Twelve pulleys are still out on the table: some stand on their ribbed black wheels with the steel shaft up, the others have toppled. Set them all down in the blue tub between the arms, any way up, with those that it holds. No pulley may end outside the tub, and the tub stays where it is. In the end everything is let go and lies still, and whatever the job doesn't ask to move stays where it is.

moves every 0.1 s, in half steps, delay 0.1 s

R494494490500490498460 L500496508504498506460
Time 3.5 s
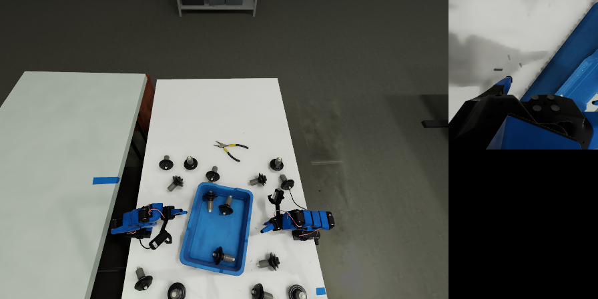C560 R543730296441581499571553546114 L470717306584551519447584512114

R491486478502480496460 L501490512506498510460
R498478462501470486460 L505478526511494521460
R502468450501464482462 L506470536513492527463
R509464442501462480474 L510470549513490531475
R515464441501462480487 L509474554513492533488
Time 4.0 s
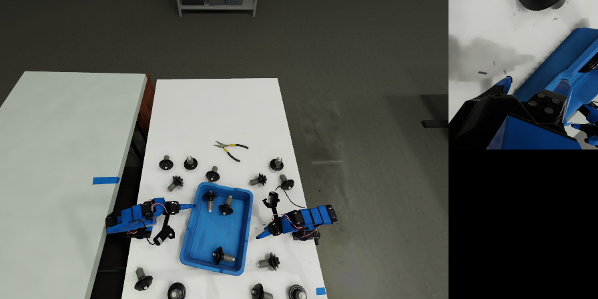C560 R542724288447584488563549560054 L470714312572564527431570516053

R521464441503464480500 L509478562513492533500
R523466441503466478500 L507482568511494533500
R516480461503478486500 L504488546505496518500
R518488465503482488500 L500492544503496516500
R524486457505478484500 L497494560505498524500
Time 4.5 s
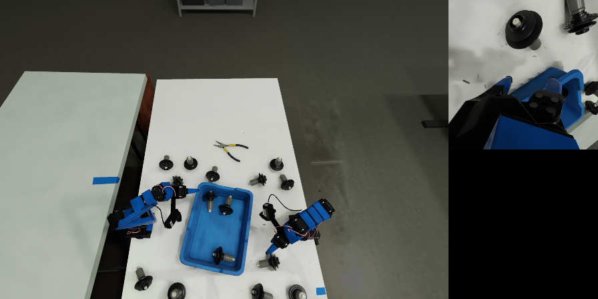C560 R546715275464590476550540577046 L472710326551578537414547519046

R524484453507476484500 L497492566505498522500
R526490453507476486500 L495494566505498520500
R528494453507476486500 L491496568503500520500
R530496451509478486500 L489498572503500520500
R522498467506484490500 L494496548502500510500
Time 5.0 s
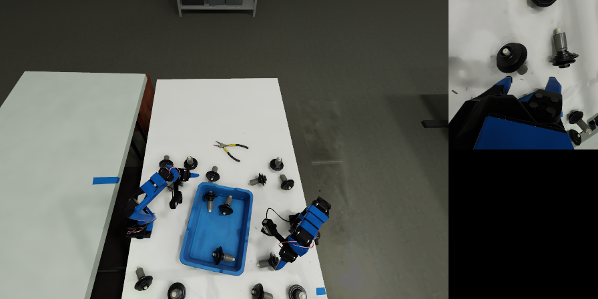C560 R552711263479594474538532587046 L469709344533586539406526522046

R528502463508482490500 L490502544502500510500
R538502448511478488500 L483506557501502514500
R541504446510476490500 L481508559501502512500
R544508448512476493500 L488502543502502508500
R544512450512476493500 L491500532500502506500
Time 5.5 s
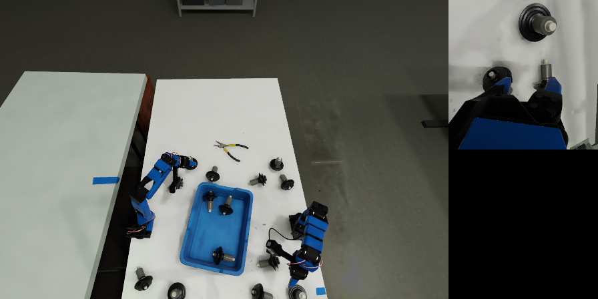C560 R560711252490597476524525594046 L466711357524589539404514525046

R542514456512478495500 L495500524502502504500
R531512469510486496500 L497498518502502502500
R525508477510486496500 L495500514500502502500
R523506479510486498500 L495504514500500502500
R521506481510486498500 L497504512500500502500
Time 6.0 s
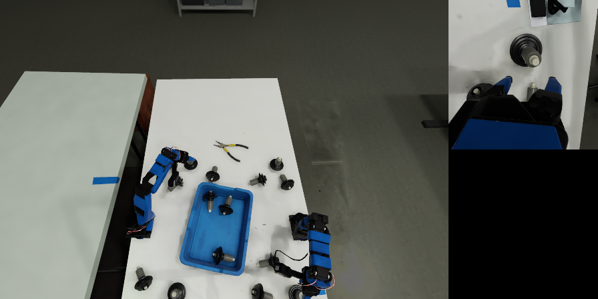C560 R568712243497598482509518598046 L464712362520590539404510528046

R517506485510488498500 L500502510
R512506491506492498500 L500500506500500500500
R508512494506496498500 L500504504
R504516498508498498500 L502506504
R504520498508496498500 L502510504
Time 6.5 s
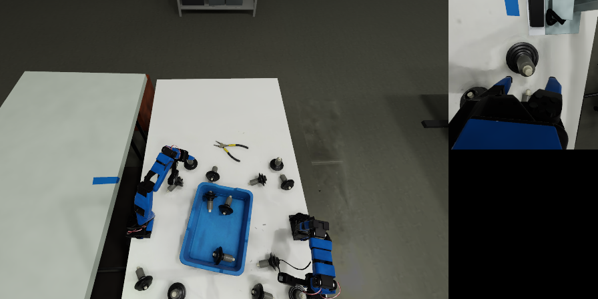C560 R571713240498599486504514599046 L463713364519591538405508529046

R506520498506496498500 L502512504
R506518498506498498500 L502512502
R504512498 L502506500
R502508500
R504506498
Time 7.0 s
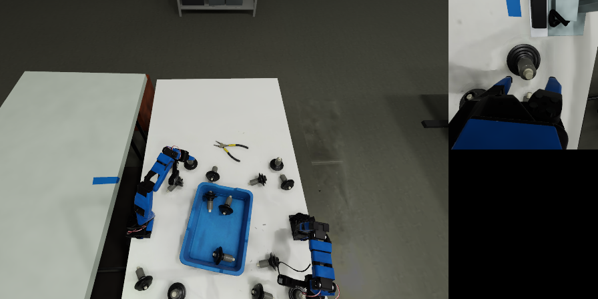C560 R571715240499599489504511599046 L463715365519591538405508529046

R502506498
R504506498
R502504498
hold
hold
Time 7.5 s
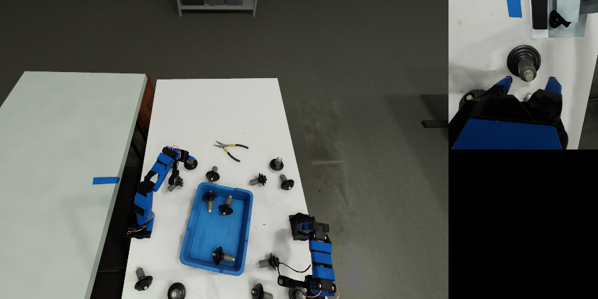C560 R571716239499599490503510599046 L463715365519590538405508529046

hold
hold
R500524498504500500500 L502524504498502502500
R498548496508500498500 L506548508
R500554500510500498500 L506558506
R500548500 L506552506
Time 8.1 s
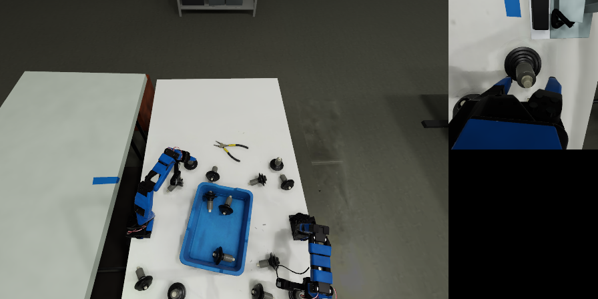C560 R571721238499600492503508600046 L464720366519590538405508529046

R500538502 L504540504
R500530502 L504532504
R500516496502500500463 L508516498498504502463
R498504490502498500463 L514506495498506502462
R498502494502500500475 L510502496500504500475
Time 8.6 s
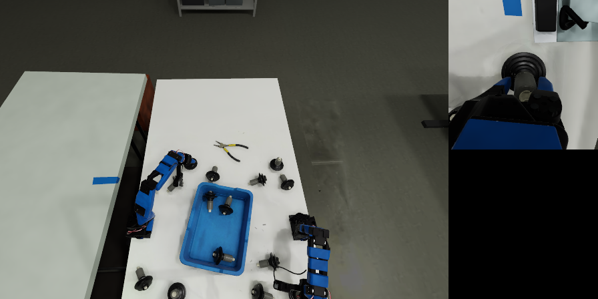C560 R571729238500600494503506600030 L465728367519591537405508529030

R500502498500500500484 L506502498500502500485
R500478498500500500484 L504480496500502500485
R500454500500500500484 L504458498500502500485
R470436509490502502490 L523444485498492492490
R437426515480502507490 L543432478501484482490
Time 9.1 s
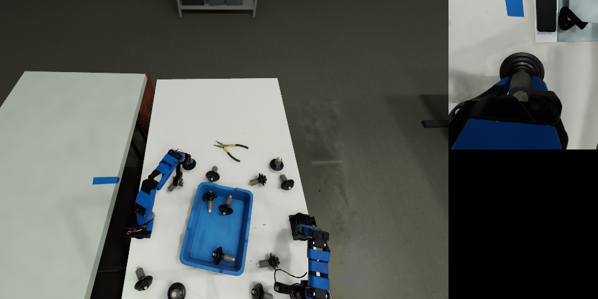C560 R571726238500600498502502600026 L465726366517593533404508527025

R451446510484504505490 L537452482503492488490
R480474501490504504490 L518474497506500492490
R498488500 L504490500
R498488500 L504488500
R498488500 L504488500
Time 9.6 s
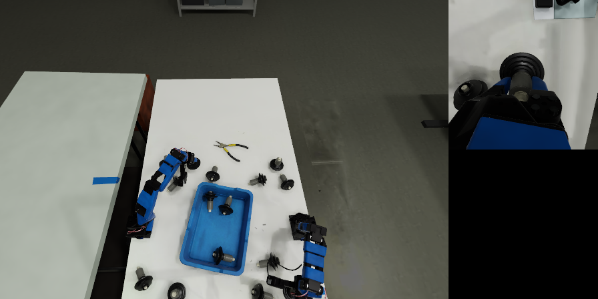C560 R564719240498600492505508600026 L470720364520592534404513523025

R498488500 L504488500
R498492500 L502490500
R498496500 L502490500
L500492500
hold
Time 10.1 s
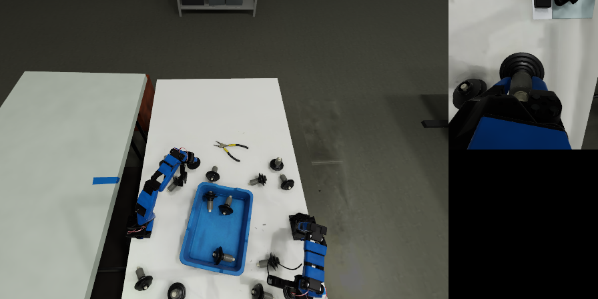C560 R564718240498600490504510599026 L470719364521592534404513523025

hold
hold
hold
R498496502 L513488487498496496490
R494494504 L523476475496490490490
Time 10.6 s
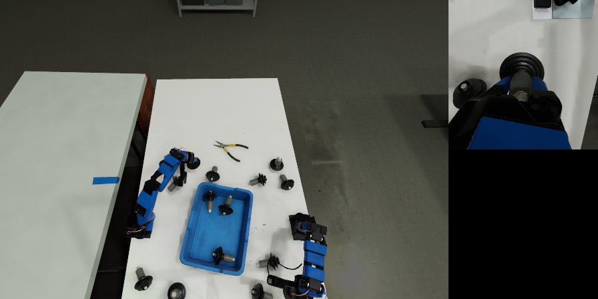C560 R564718240498600490503510599026 L470718363521592534403514521025

R490492504498500502490 L538468458495486486490
R486490505 L544470448491484484490
R486490505496502502490 L540476450491488488490
R484488507 L528474447488488489490
R480486509496500504490 L523470441486486489490
